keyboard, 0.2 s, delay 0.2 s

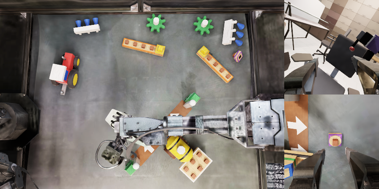R -36 797 -10, 3 100 0, -83 3 56, 36. L -274 655 -329, 51 -15 -85, -78 -51 -37, 64. Camera 861, 0 99 12, 100 1 0

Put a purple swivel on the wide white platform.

R> d2 f14 s2 i1 x1
